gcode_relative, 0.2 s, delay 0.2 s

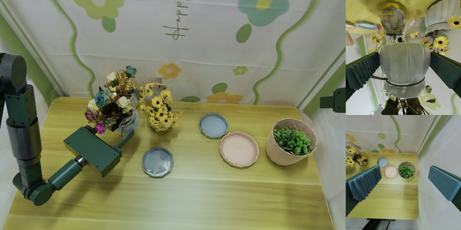R 386 -363 403, 56 2 -83, 4 -100 0, 86. L 449 175 142, 83 -54 -14, 55 84 2, 84. Camera 64 -17 818, 55 3 -84, 6 -100 0

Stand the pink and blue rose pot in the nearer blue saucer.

T2 G91 G1 X-16.2 Y-2.9 Z-5.4 A0.3 B1.2 C-3.9 S68.2
